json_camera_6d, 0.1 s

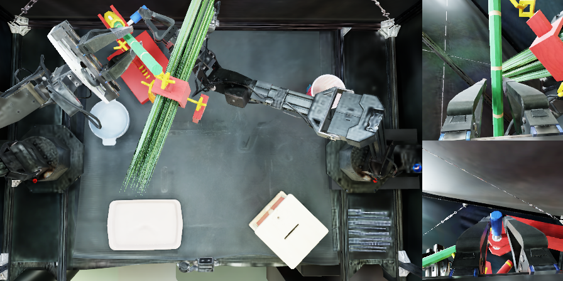R -148 -282 703, -71 -64 -30, -22 -20 96, 16. L -135 -174 544, 90 -36 -23, 42 66 62, 21. Camera 1005, 2 -6 -100
{"right": {"position": [-0.148, -0.282, 0.703], "rotation": [0.667, -0.745, -0.002, -0.219, -0.199, 0.955], "gripper": 0.016}, "left": {"position": [-0.135, -0.174, 0.544], "rotation": [0.071, 0.663, -0.745, 0.424, 0.656, 0.624], "gripper": 0.021}}

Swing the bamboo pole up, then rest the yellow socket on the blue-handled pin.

{"right": {"position": [-0.150, -0.279, 0.703], "rotation": [0.662, -0.750, -0.005, -0.216, -0.198, 0.956], "gripper": 0.000}, "left": {"position": [-0.135, -0.174, 0.544], "rotation": [0.071, 0.663, -0.745, 0.422, 0.657, 0.625], "gripper": 0.019}}
